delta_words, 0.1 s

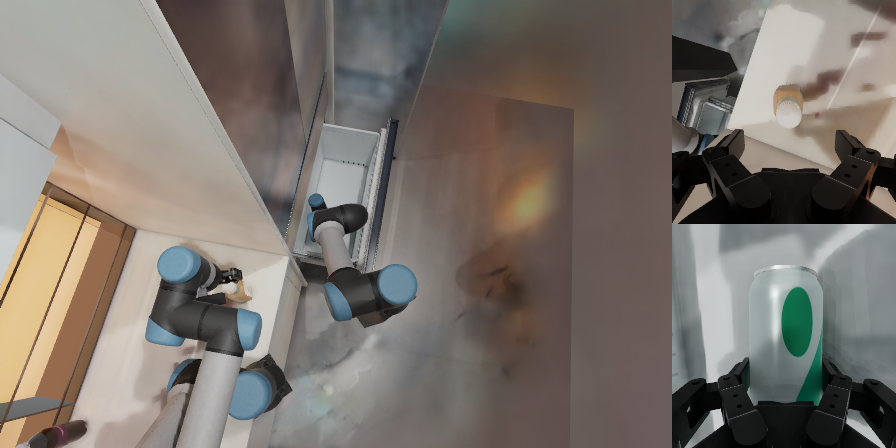R -35 2014 580, 23 94 -26, -91 30 29, 61. L -320 1025 141, -1 100 0, -98 -1 -21, 85. Camera 2083, 0 96 29, 100 0 0

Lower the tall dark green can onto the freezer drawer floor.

R near 1 tipaway 0 close 40 L right 0 tipaway 0 open 1
